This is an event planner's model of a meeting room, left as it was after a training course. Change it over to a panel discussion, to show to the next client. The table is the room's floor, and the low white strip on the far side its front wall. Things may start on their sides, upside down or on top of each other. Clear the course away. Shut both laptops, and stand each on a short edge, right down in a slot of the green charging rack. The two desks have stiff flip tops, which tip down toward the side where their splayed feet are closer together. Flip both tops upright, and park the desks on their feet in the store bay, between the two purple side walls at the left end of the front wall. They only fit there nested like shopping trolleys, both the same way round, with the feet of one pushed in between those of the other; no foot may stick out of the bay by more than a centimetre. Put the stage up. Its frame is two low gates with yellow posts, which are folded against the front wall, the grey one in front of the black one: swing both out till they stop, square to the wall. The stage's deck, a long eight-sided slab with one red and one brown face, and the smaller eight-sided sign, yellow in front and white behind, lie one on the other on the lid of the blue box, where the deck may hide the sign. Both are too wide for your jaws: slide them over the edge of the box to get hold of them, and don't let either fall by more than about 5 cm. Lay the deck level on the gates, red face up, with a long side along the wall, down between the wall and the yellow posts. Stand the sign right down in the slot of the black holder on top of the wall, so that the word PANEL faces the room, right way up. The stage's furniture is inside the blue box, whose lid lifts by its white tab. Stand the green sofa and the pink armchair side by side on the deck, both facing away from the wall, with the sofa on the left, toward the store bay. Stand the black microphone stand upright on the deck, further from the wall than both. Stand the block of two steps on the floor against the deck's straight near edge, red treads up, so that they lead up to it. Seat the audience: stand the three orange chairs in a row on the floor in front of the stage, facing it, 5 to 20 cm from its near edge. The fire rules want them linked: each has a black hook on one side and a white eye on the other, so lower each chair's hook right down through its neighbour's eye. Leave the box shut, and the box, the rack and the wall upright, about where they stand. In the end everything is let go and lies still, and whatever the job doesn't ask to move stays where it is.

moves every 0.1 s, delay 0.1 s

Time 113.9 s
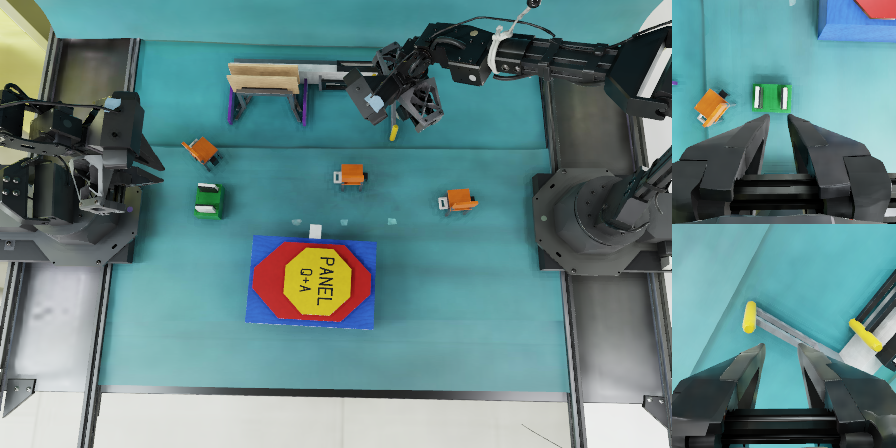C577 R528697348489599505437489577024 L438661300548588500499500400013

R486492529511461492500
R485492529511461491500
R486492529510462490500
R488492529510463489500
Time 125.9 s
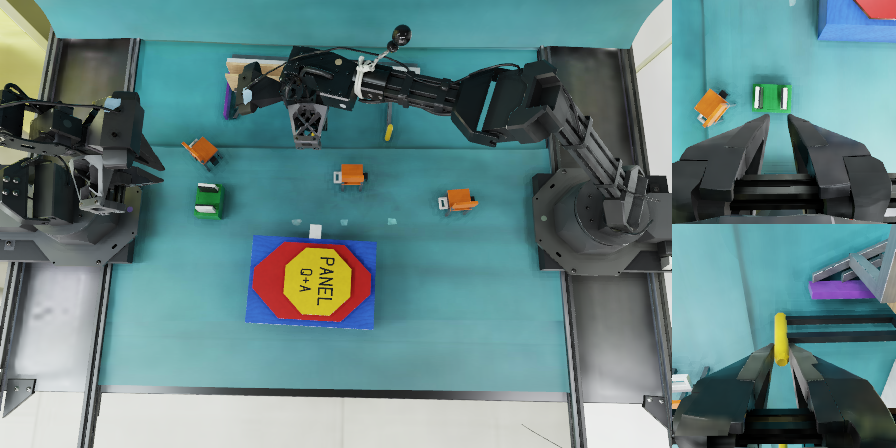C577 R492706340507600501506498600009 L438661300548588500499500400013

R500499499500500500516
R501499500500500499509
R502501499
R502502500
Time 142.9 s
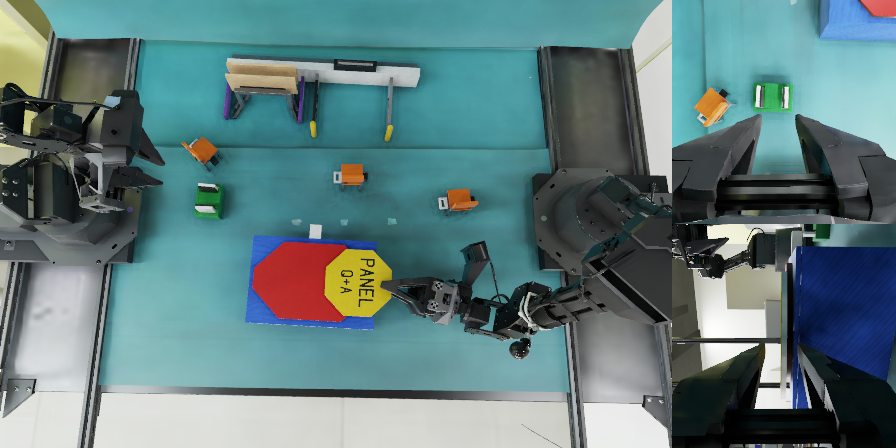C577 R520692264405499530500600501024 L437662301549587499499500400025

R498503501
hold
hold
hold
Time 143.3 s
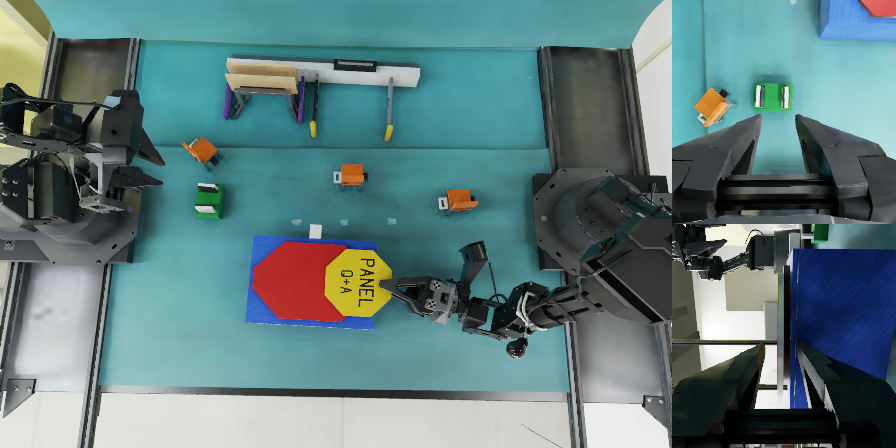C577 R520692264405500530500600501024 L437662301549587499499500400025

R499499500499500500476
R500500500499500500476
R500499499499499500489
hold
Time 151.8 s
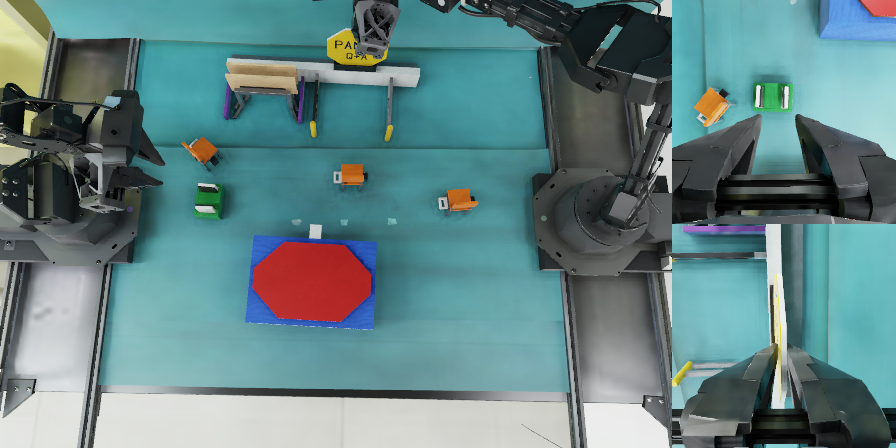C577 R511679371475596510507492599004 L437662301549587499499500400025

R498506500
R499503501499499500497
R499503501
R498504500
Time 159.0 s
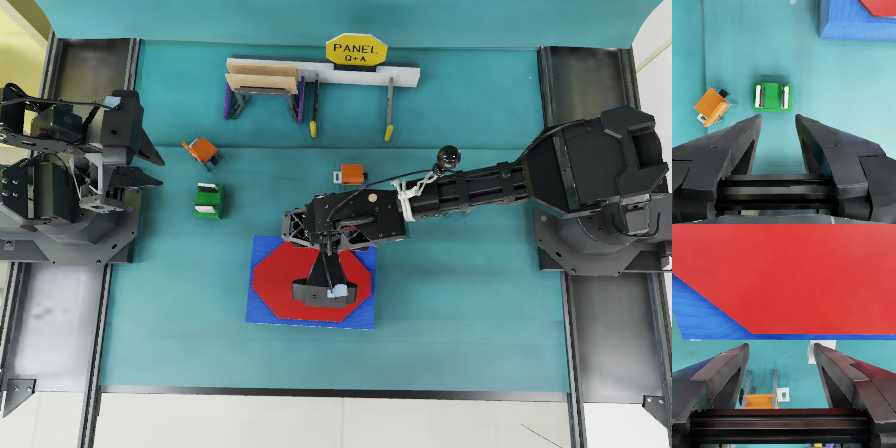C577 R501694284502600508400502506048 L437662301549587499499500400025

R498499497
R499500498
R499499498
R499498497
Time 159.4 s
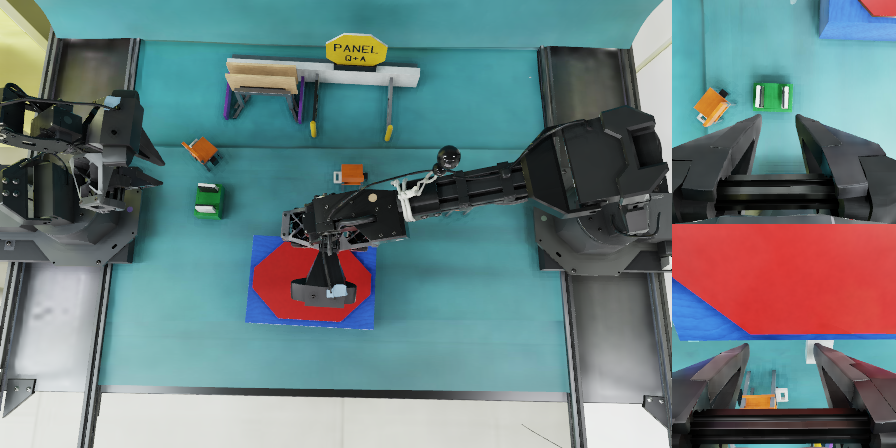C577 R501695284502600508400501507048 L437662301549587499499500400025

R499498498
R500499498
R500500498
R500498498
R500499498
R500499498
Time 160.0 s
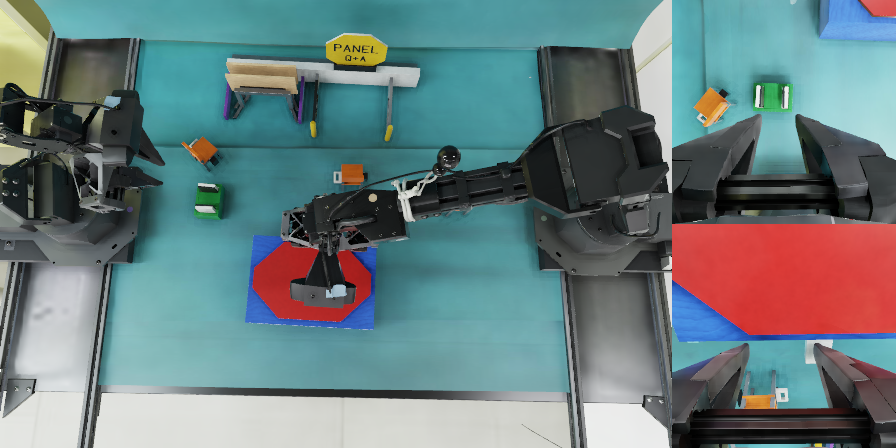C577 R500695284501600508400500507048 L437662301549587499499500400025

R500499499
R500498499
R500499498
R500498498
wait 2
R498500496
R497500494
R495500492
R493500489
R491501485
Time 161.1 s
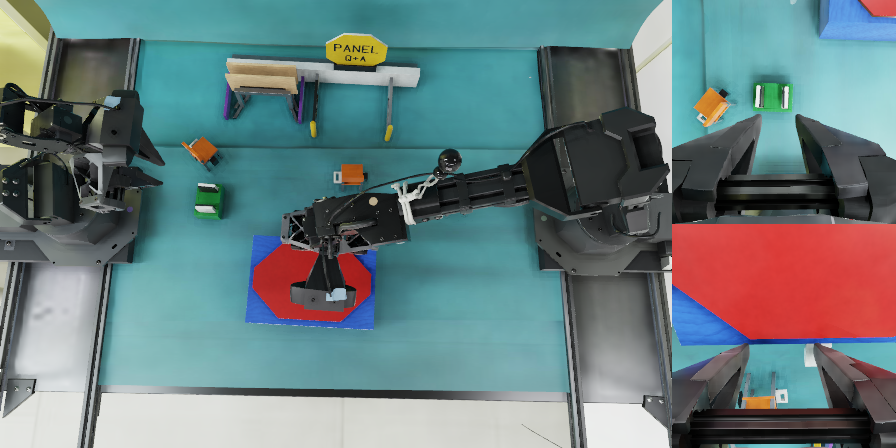C577 R500694282501600508400500507048 L437662301549587499499500400025

R490502484
R489501485
R489502485
R491502488
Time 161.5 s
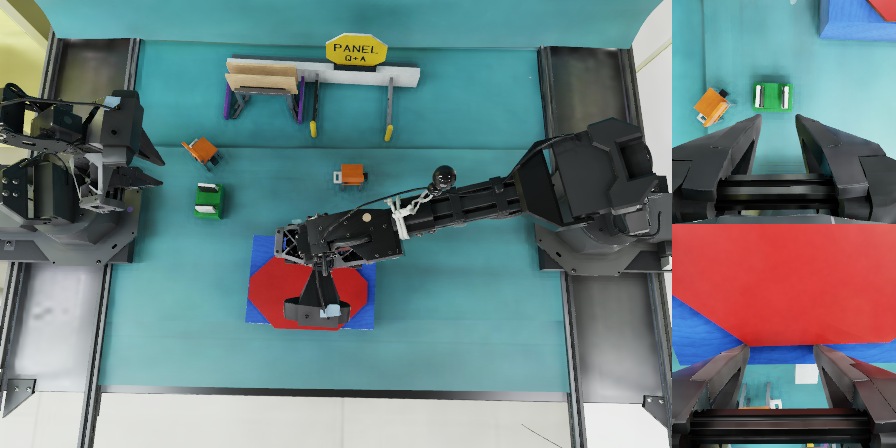C577 R497694277501600508400500507049 L437662301549587499499500400025

R492502491
R493502492
R493502493
R493502492
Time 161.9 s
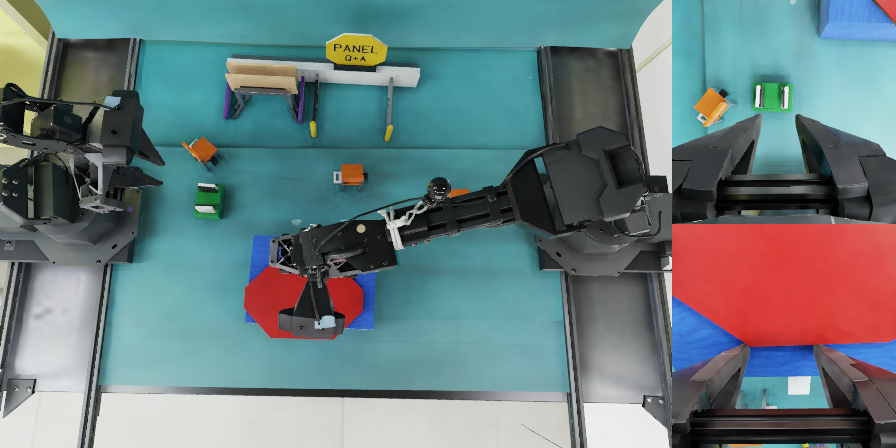C577 R496694274501600508400500507049 L437662301549587499499500400025

R493501493
R495500496
R496500499
R497501500
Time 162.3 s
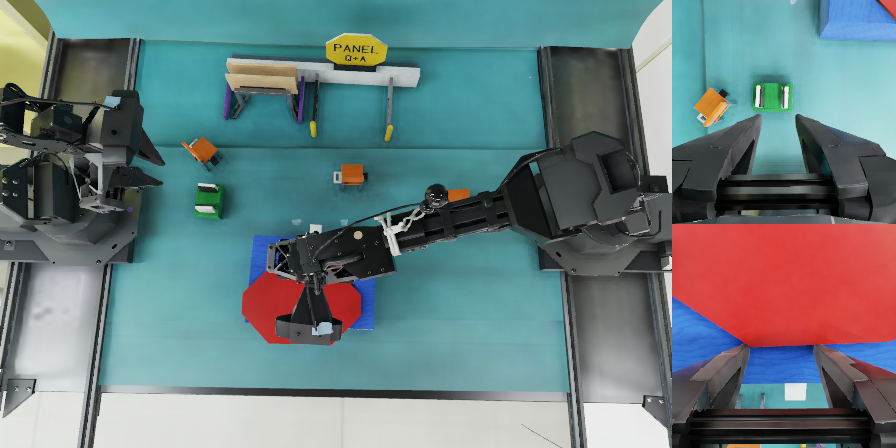C577 R495694272501600508400500507049 L437662301549587499499500400025

R497501500
R497501501
R497501500
R497501501
R498500501
hold
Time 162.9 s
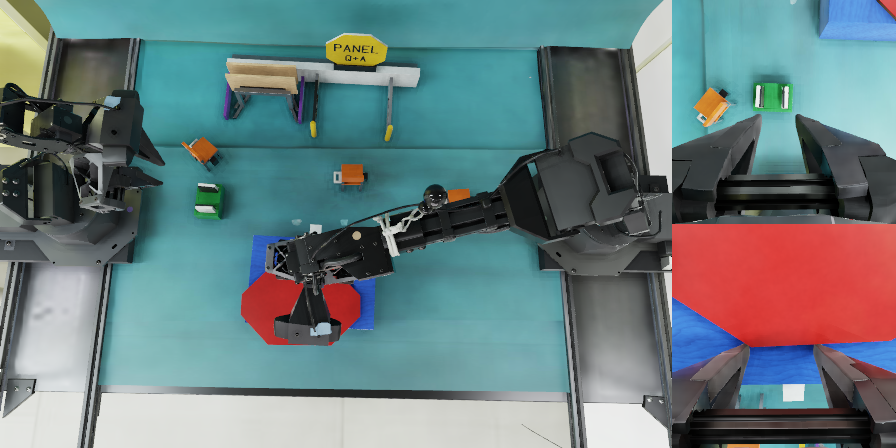C577 R495694272501600508400500507049 L437662301549587499499500400025

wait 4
R502487506499501500500 L483519492492497512500
R506474511499502501500 L466537483484494523500
R516453519498511505500 L462539483488495534500
R525437528496519509500 L465531488494498538500
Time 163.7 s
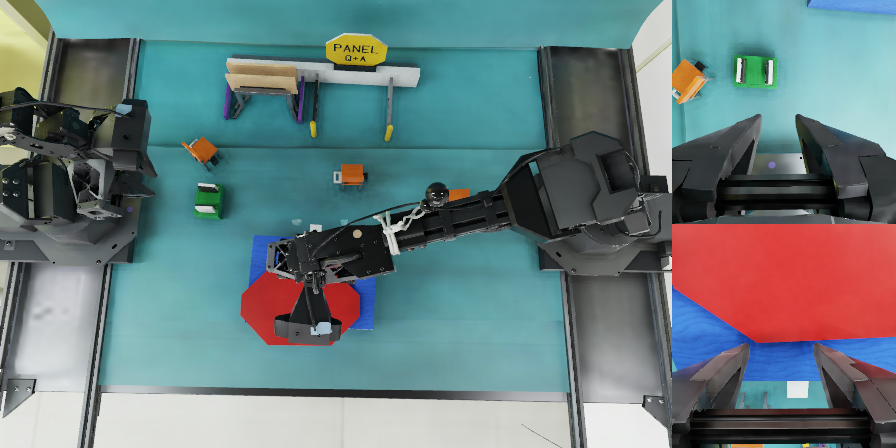C577 R496691272501600507400501509049 L431669298534594491503490401025

R537435533495526510500 L486513497509506536500
R545441535494529511500 L507497508521510530500
R554449534493531511500 L532488508530515520500
R559455531492531511500 L547484506535517513500
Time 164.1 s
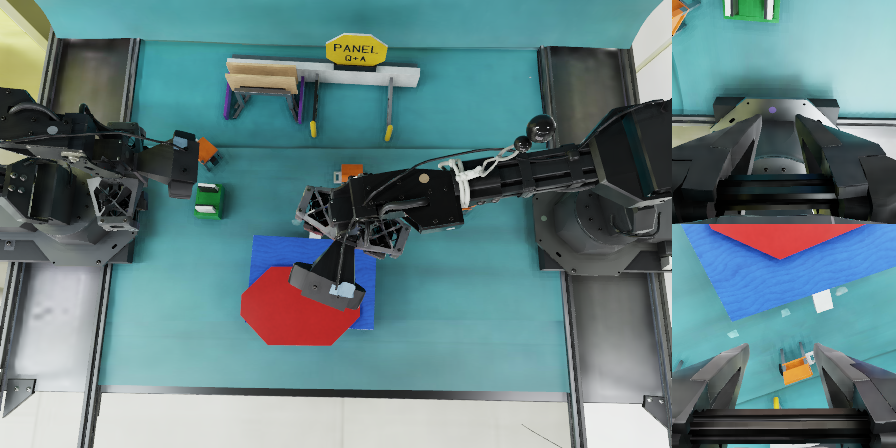C577 R510667283489599502412489545049 L429674298489599508498508400025

R564465529492532511500 L559483494537517504500
R567473527491533511500 L566483484537517499500
R571484523490533511500 L566485471535517494500
R573493521489534511500 L563487462532516490500
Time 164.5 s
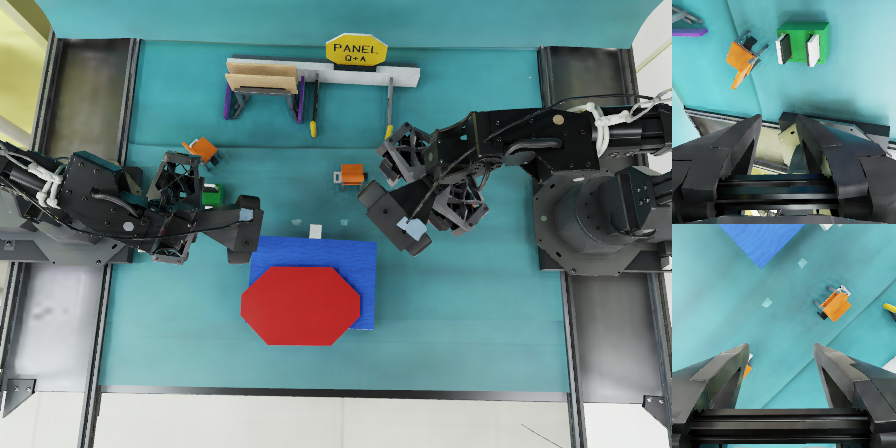C577 R533655292474597500440484578049 L450671292492585552477549416025

R573505518487535511500 L555491452529516487500
R573514515486536511500 L551494446528515485500
R568527511486536511500 L542498440526514484500
R565536508485535511500 L536501437524514483500
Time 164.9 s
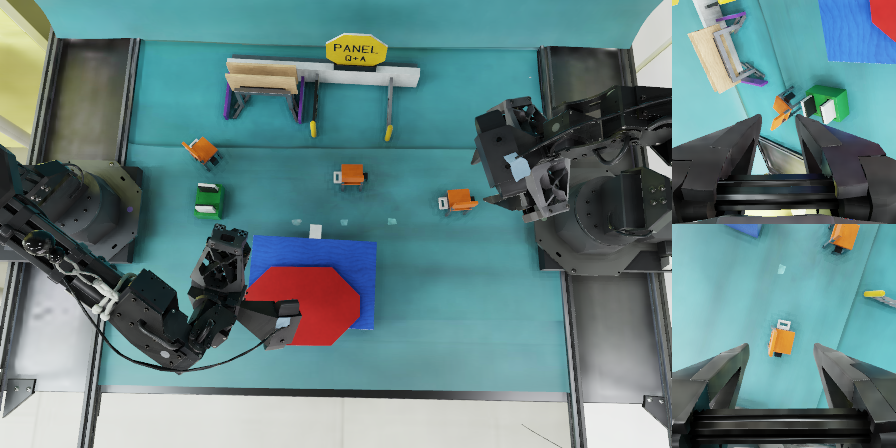C577 R559655297457590500483492598049 L468672273515562577472577443025

R540530505490522506500 L526507434523514481500
R517519504496510501500 L519511434522513480500
R503513502499503497500 L509519436522512480500
R500511502 L502524439522511480500
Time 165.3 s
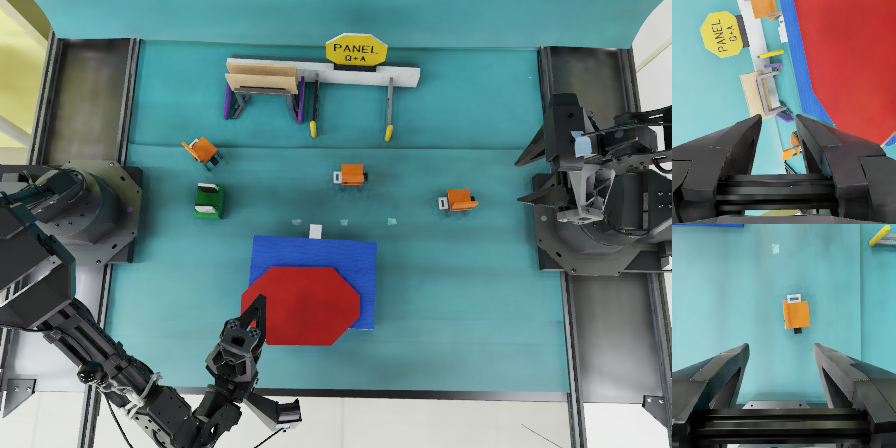C577 R569660297450586501503500600049 L475681250538533586481594473025

R500510501500500497500 L493533449522508481500
R500510501500500497500 L488540458523506481500
R500508502 L491522475515503486500
R500505502 L496501489506502491500
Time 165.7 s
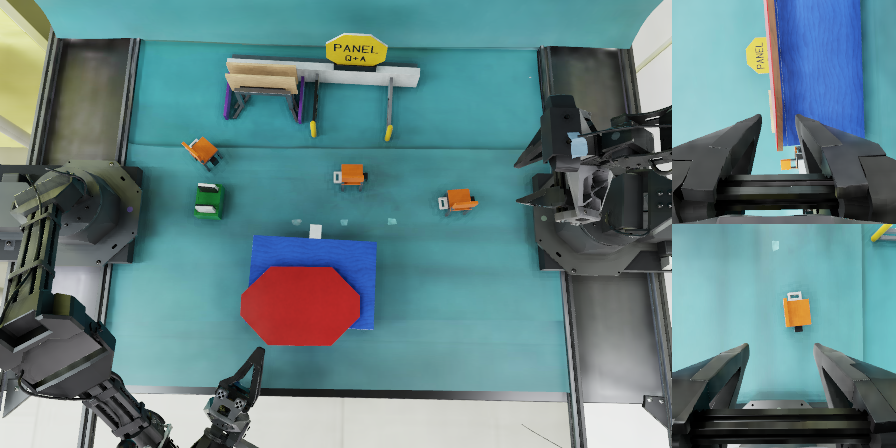C577 R569662297451587501503500600049 L471697235550501587496600501025

R500502501 L501490497499500494500
L501492499498500496500
L502491499497500496500
L501492499497500497500
L502492500498500496500
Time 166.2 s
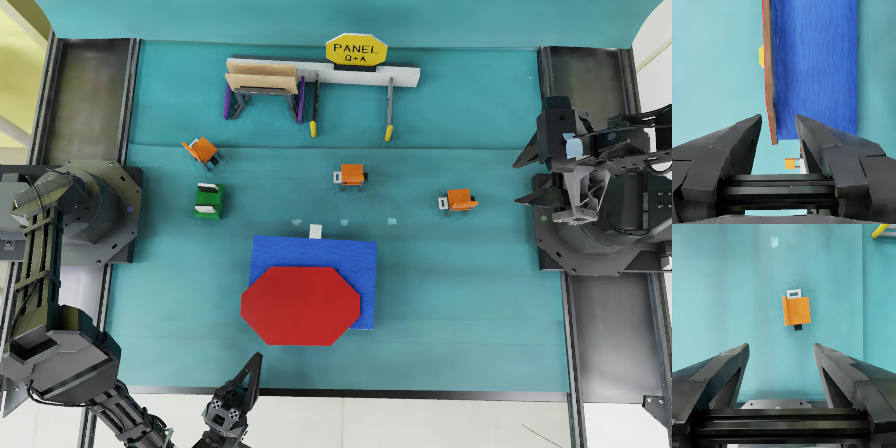C577 R569662298452588501503500600049 L471696234550499587498600503025

L502492500497500496500
L501492499497500496500
L501492499497500496500
L501492499497500496500
L501492500498500497500
L502492500497500496500
L502492500497500496500
L502492500497500496500
L505488507496500495500
L508484513495500494500
L508483513495499495500
L510484516497498496500
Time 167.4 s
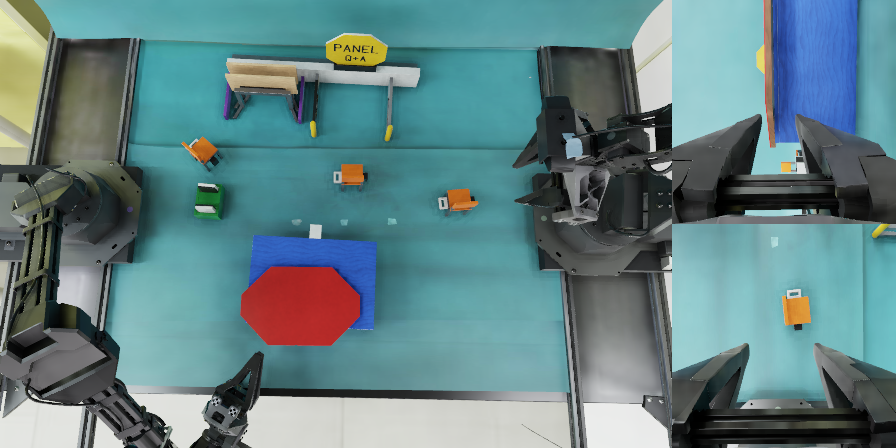C577 R569663298452588501503500600049 L472696235551500586500600500025

L510483517497498496500
L510483516497499496500
L508483514497499496500
L507484512498499496500
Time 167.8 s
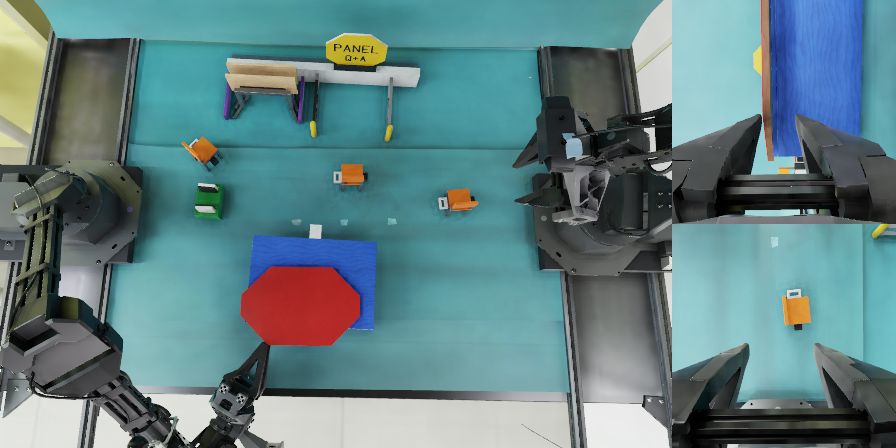C577 R569663298452588501503500600049 L474696239551501586499600499025

L507484511498499496500
L506484511498499496500
L507484512498498496500
L506484510498498496500
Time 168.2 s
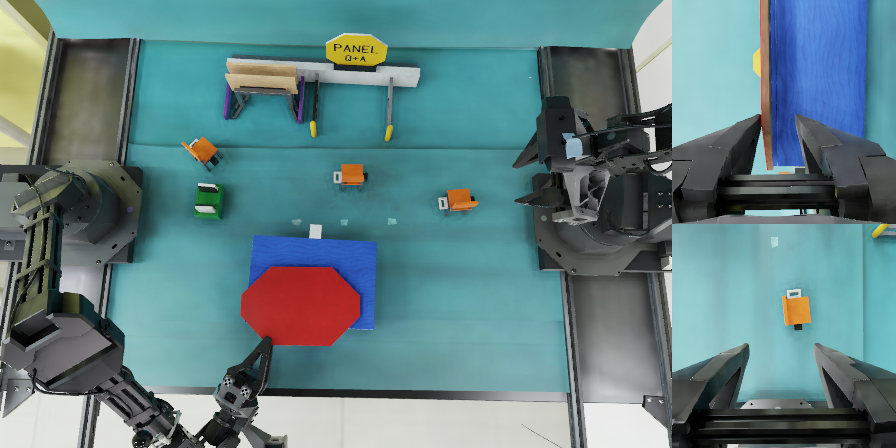C577 R569663298452588501503500600049 L476696242551501586500600499025

L505486507498499496500
L504485505498499497500
L502485503498499497500
L502485504498499496500
L502485504498499496500
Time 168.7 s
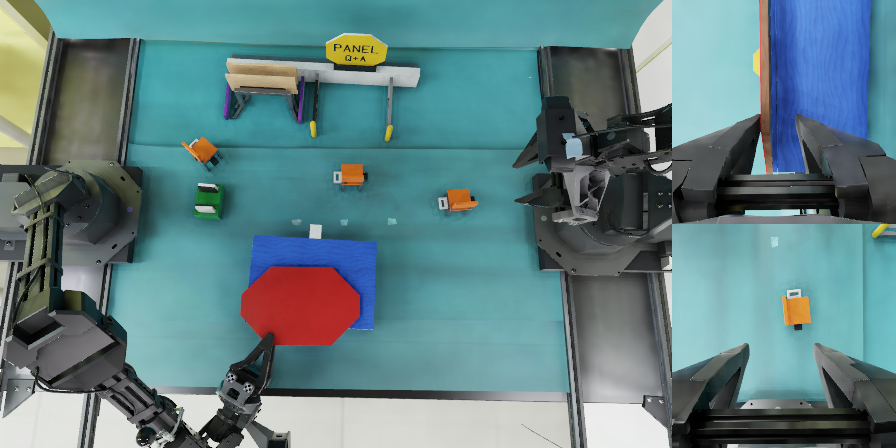C577 R569663298452588501503500600049 L477696243551501586500600499025

L502486502498499497500
L501489500
L500493499
L500496499
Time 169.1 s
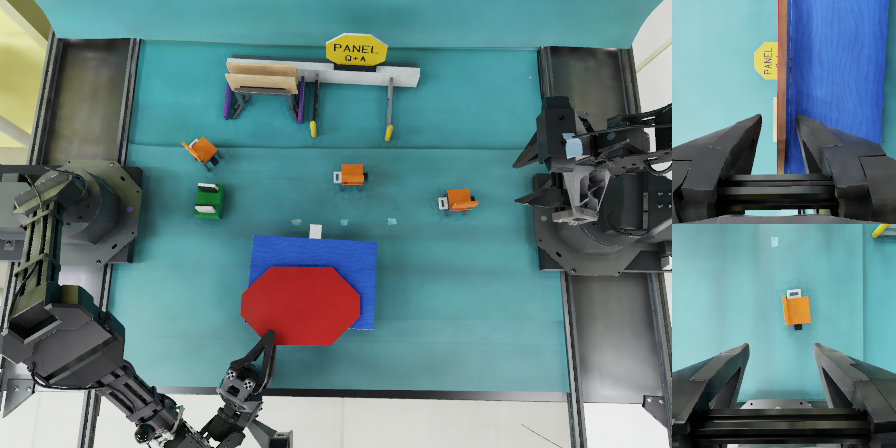C577 R569663298452588501503500600049 L477693244550501587502600498025

hold
hold
hold
L498498494499500499500
L495496489498500498500
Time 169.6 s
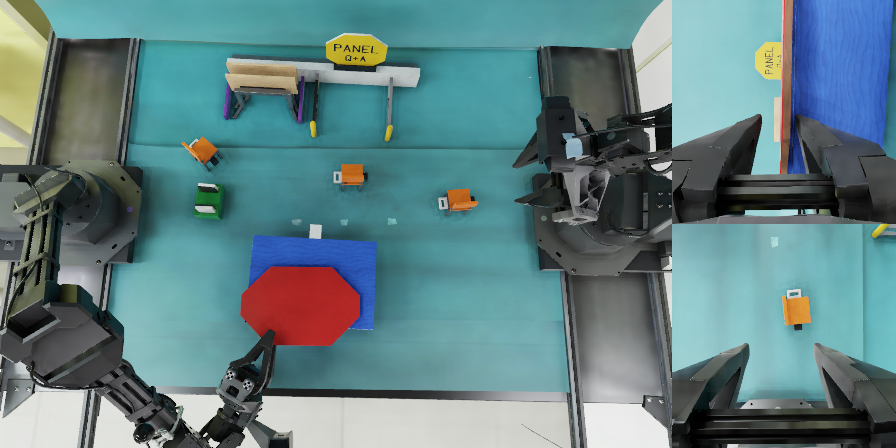C577 R569663298452588501503500600049 L477693244550501587503600498025

L493498485
L493501483499501500500
L493503485
L494506488
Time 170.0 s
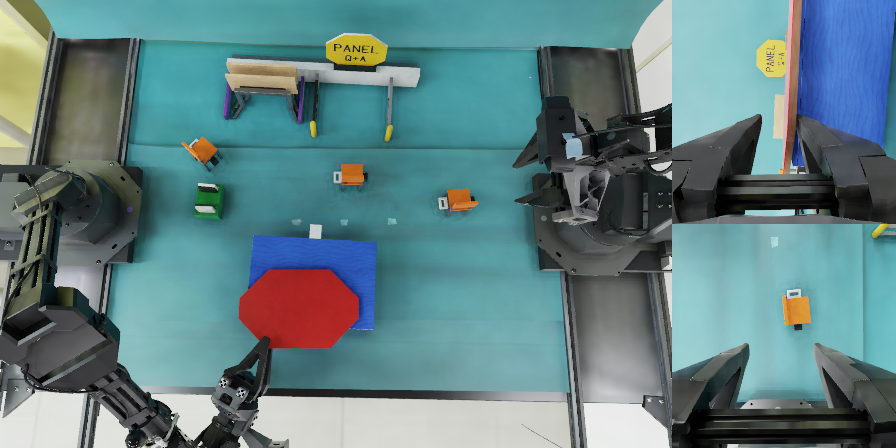C577 R569663298452588501503500600049 L475691240550501587505600496025

L494508490502500502500
L494509490502500502500
L495509490502500502500
L496507492
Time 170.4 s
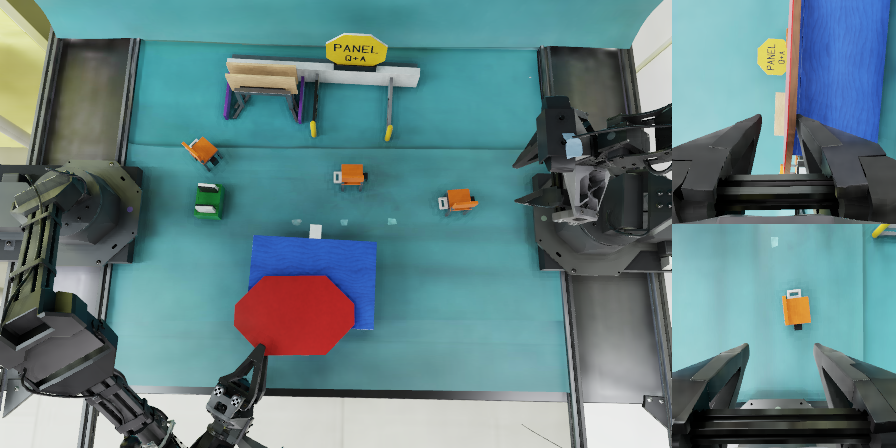C577 R569663298452588501503500600049 L474691238549501587505600497025

L497505495
L498506497
L499506497
L499506497
L499506497
L498506497
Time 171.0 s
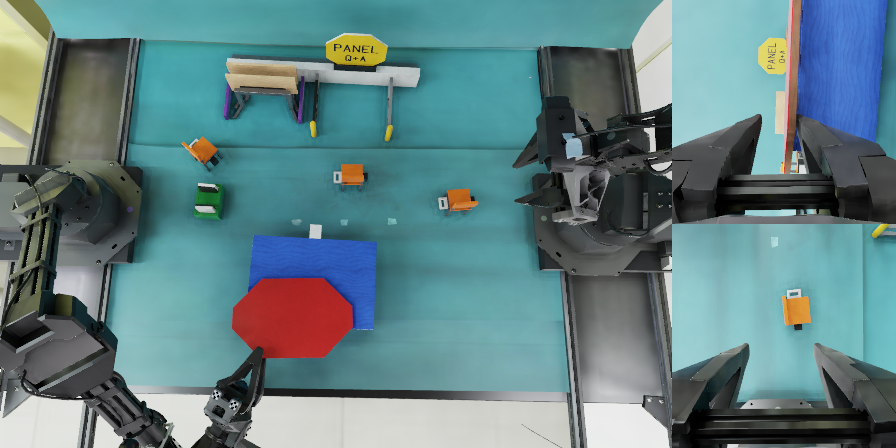C577 R569663298452588501503500600049 L473691237549500587504600497025

L499505497
L499504498
L500502499
hold
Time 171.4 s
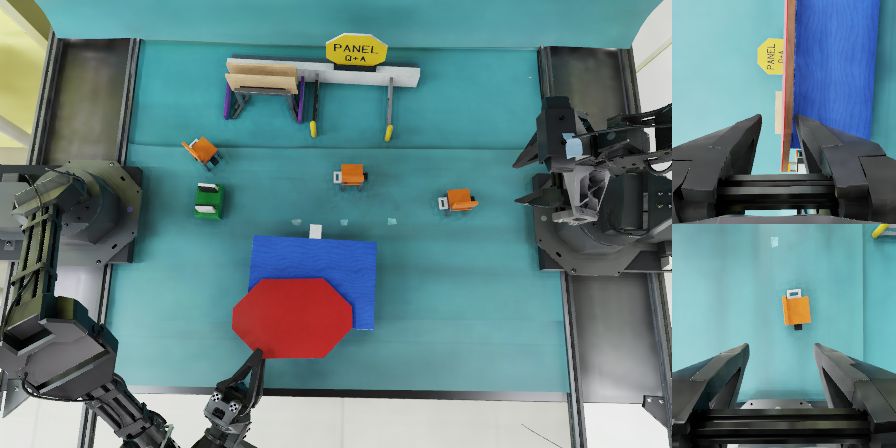C577 R569663298452588501503500600049 L473692236550500587503600498025

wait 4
L496501494
L493502488501500501500
L491502485501500502500
L492502486
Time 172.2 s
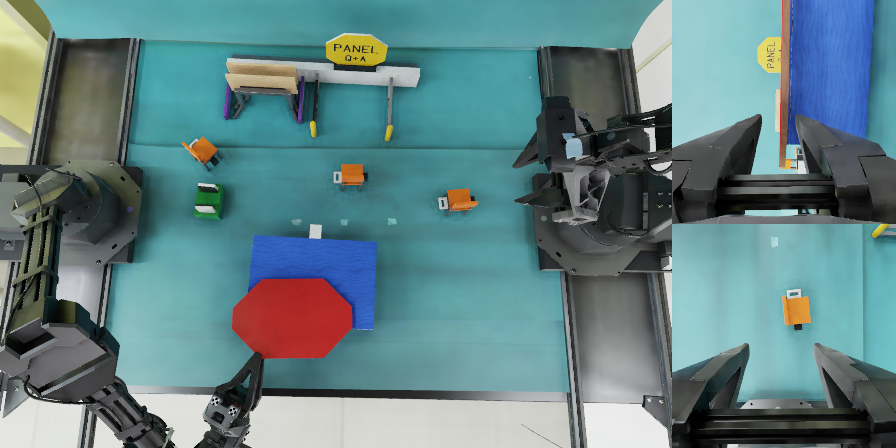C577 R569663298452588501503500600049 L471693233549500587502600499025

L493502489
L495501491500499501500
L495501492
L495501492
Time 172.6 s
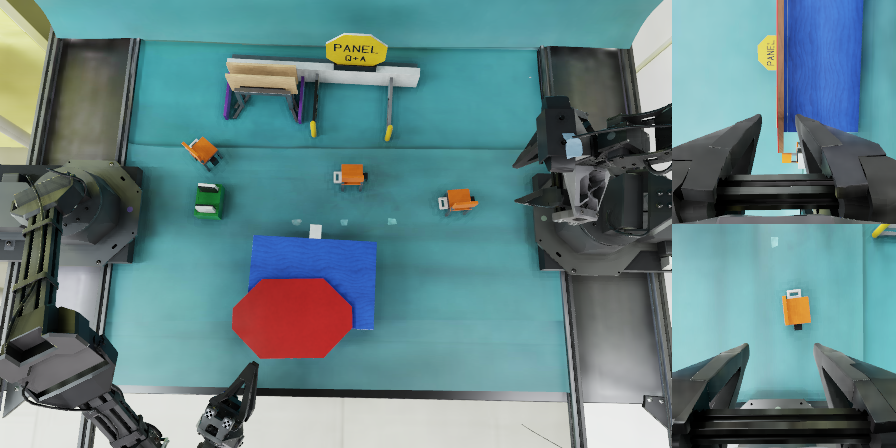C577 R569663298452588501503500600049 L470694230549500587500600499025

L496500493
L497500495
L498498498
L499499499
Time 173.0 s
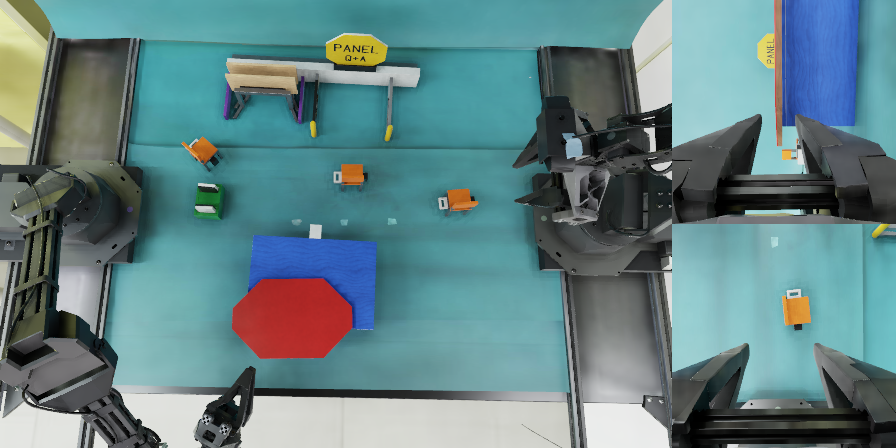C577 R569663298452588501503500600049 L469694229548500587500600499025

L499498499
L499499499
L499498499
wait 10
L505499509
L509498515
L511497519
L511497520
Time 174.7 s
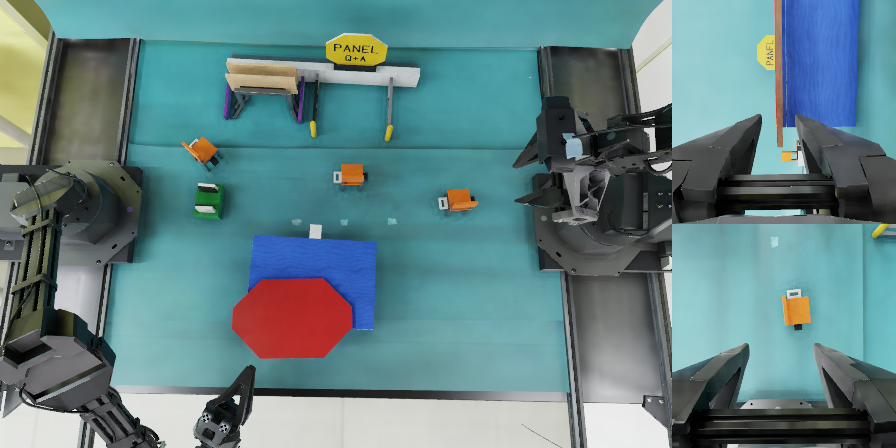C577 R569663298452588501503500600049 L470694231549501587500600499025

L509498517
L507498512
L506499510
L506499510
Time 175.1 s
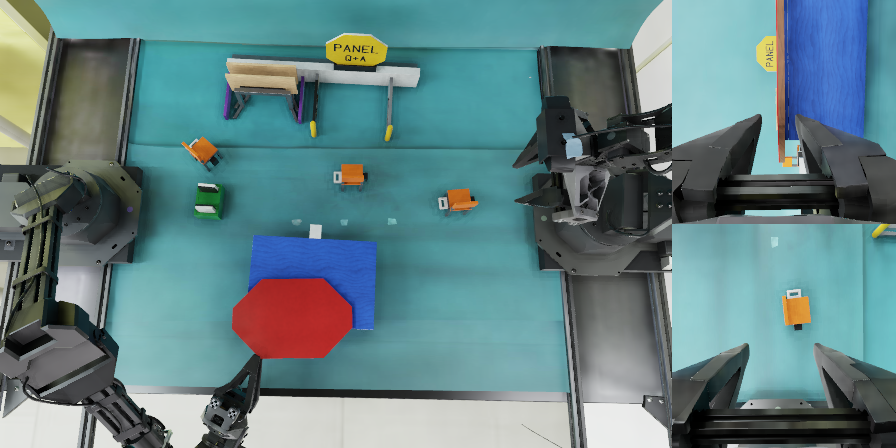C577 R569663298452588501503500600049 L472693234549501587500600499025

L506499512
L507500512
L505500510
L504501506
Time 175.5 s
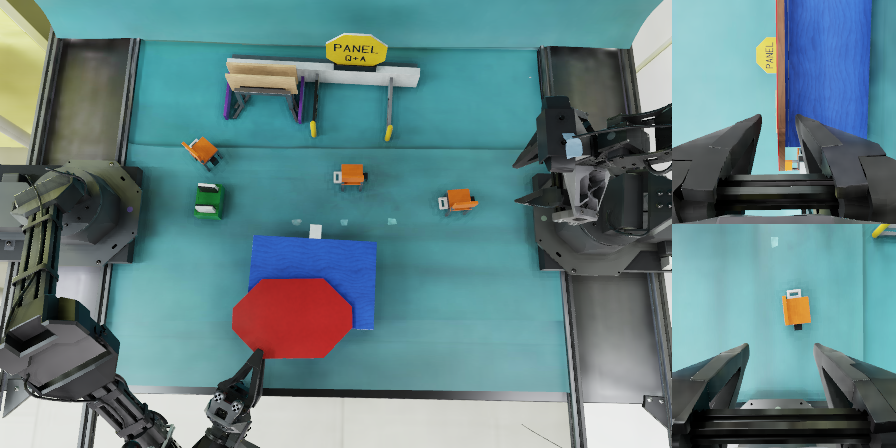C577 R569663298452588501503500600049 L473694237549501587500600499025

L502500504
L502500503
L502500503
L502500504
L501501504
hold
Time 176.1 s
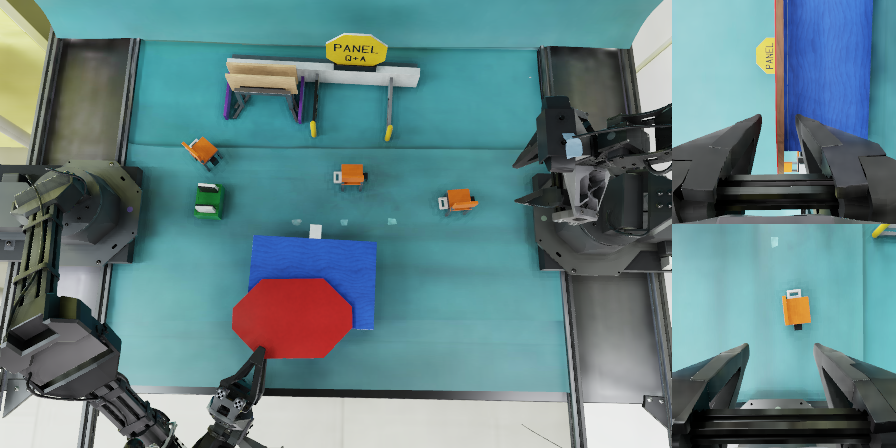C577 R569663298452588501503500600049 L474694238549501587500600499025

hold
hold
hold
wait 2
L500499500500499500475
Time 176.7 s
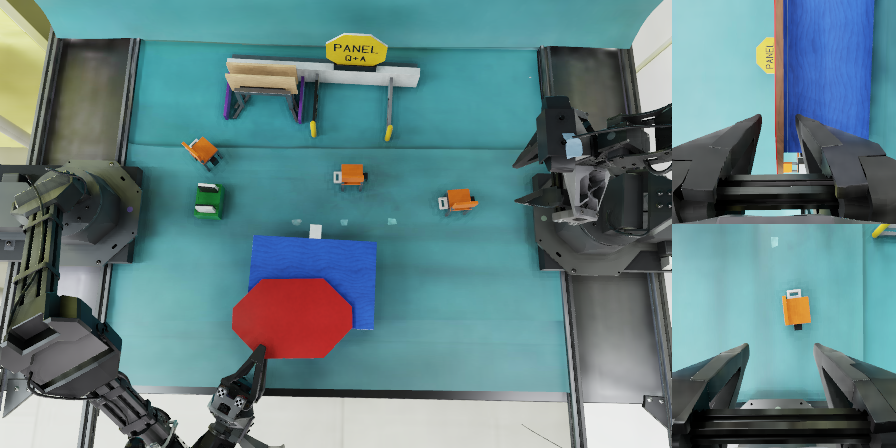C577 R569663298452588501503500600049 L474694238549501587500600499025

L500500499500500500475
L500500500500500500488
L500500500500499500495
L500500500500500500495
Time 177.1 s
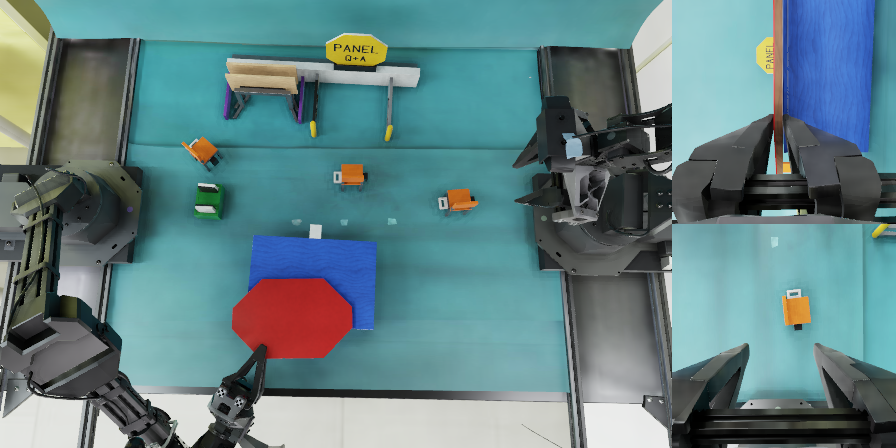C577 R569663298452588501503500600049 L474694238549501587500600499006

L500500500500500501495
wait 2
L501484500
L502469502
L517458517497500496495
L531457531495500493495
L542461546493500491495
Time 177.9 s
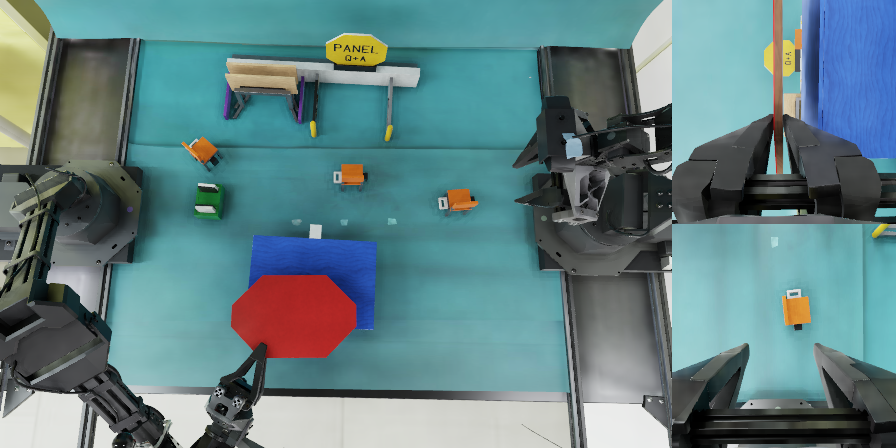C577 R569663298452588501503500600049 L478682242550503587503600495006

L546463555492501490495
L544465559492502489495
L540466558492503489495
L534467561493503490495
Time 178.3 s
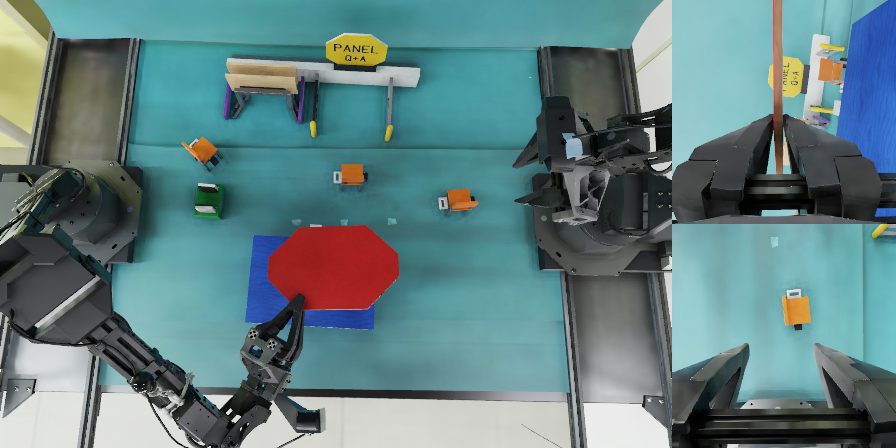C577 R569663298452588501503500600049 L494669262550506586515598485006

L531468562494503490495
L527471566496503490495
L524474569497503491495
L519482572497503493495
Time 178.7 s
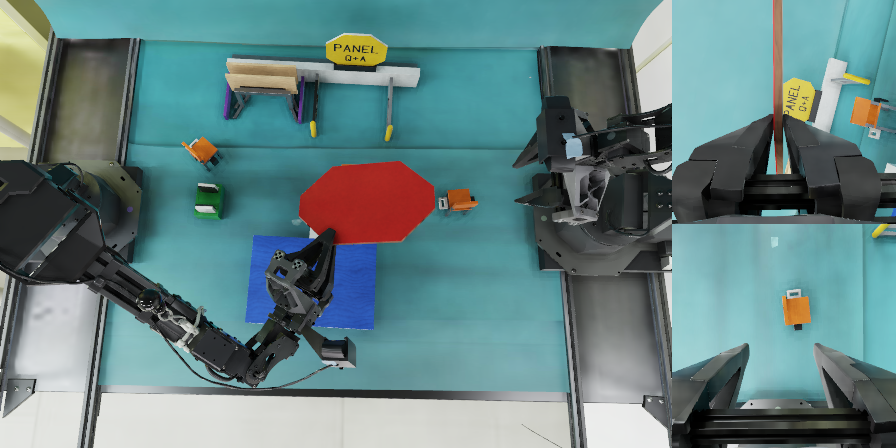C577 R569663298452588501503500600049 L503659282553506585525594478006

L515487574498504495495
L509503575499504500495
L505514574500504503495
L500531569500503507495
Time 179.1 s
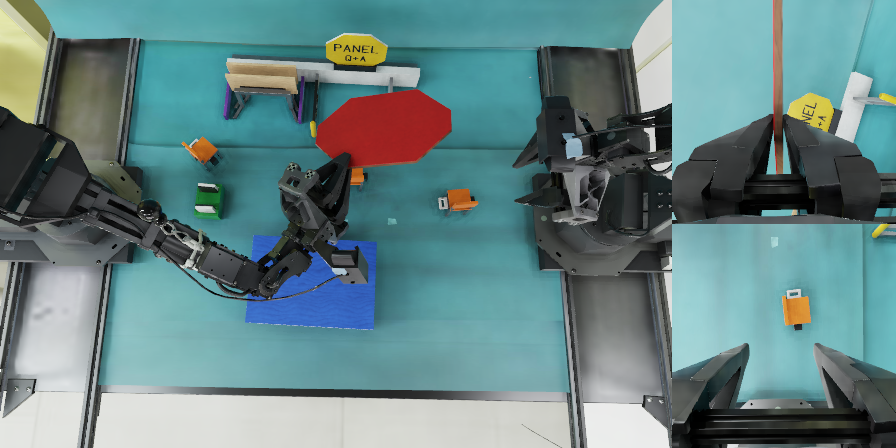C577 R569663298452588501503500600049 L508656313556506582528592474006

L495543563499503511495
L490555553498503515495
L486562547497503517495
L482570540496502518495
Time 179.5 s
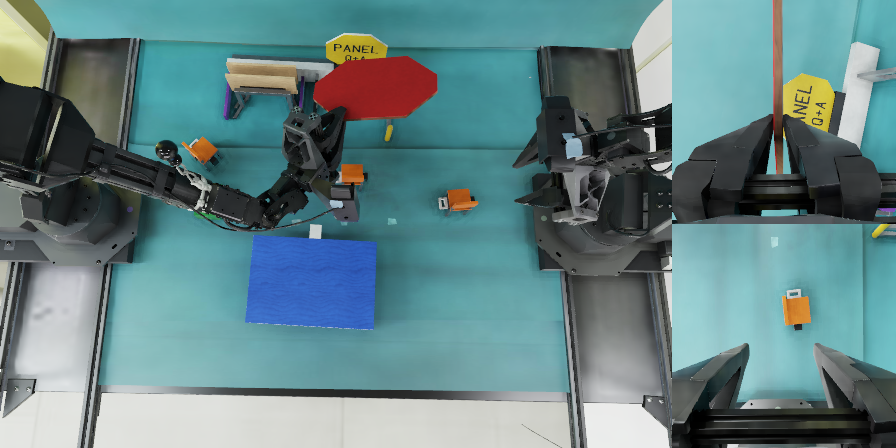C577 R569663298452588501503500600049 L505670334557516581515595471006

L477577536495501520495
L483556521496501514495
L491533508498500508495
L498516499500501504495
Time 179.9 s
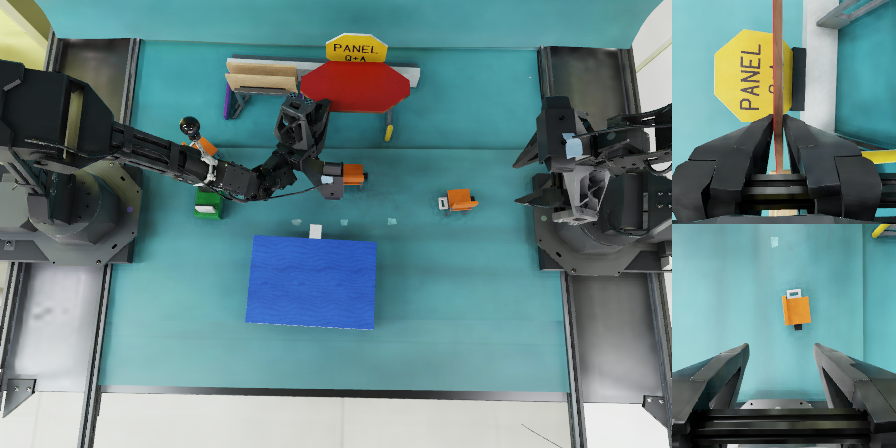C577 R569663298452588501503500600049 L499686344554527580501595467006

L499513497500501503495
L498514497499500503495
L499514497499500503495
L499510497
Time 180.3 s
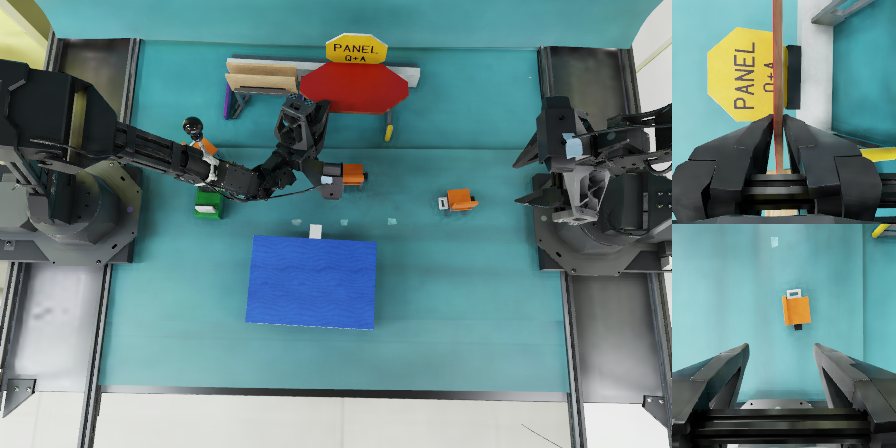C577 R569663298452588501503500600049 L499688343554528579499595467006

L499506499
L499503499
hold
hold
